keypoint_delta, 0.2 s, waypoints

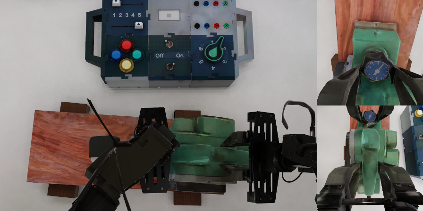R 129 705 29, -51 86 5, 5 -3 100, 31. L -4 746 37, -1 100 0, 1 0 100, 40. Camera 907, 0 98 17, 100 0 0

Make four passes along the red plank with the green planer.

R478489499494494535491495472 L481489506498501463499501543
